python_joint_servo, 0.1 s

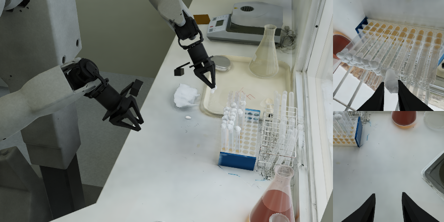R joints 15 -38 4 139 -78 -54 -60, 441 -259 243, 71 -1 -70, -1 -100 0, 33. L joints 59 47 -79 -105 -59 -18 45, 617 50 203, 52 -38 -77, 12 92 -37, 17. Torso joints -133. Base. Camera 718 -1150 994, -17 78 -60, 98 21 0
right.servo_j([0.267, -0.661, 0.070, 2.425, -1.365, -0.949, -1.039])
right.gripper.move(0.033)
left.servo_j([1.031, 0.814, -1.375, -1.838, -1.035, -0.312, 0.786])
left.gripper.move(0.017)
torso.move(-0.133)
base.move(0.000, 0.000, 0.000)

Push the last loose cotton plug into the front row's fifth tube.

right.gripper.move(0.034)
left.servo_j([1.061, 0.811, -1.392, -1.840, -1.136, -0.387, 0.764])
left.gripper.move(0.012)
